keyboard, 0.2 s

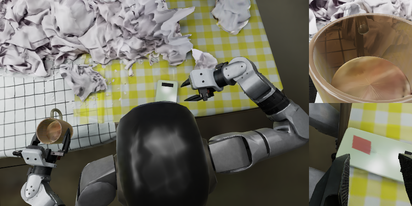R 95 604 152, -73 67 -17, -21 2 98, 40. L -309 635 41, 9 24 97, 100 -1 -9, 78. Camera 755, 0 98 20, 100 0 0

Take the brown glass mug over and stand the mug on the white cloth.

L> a12 f1 s1 q6 x41
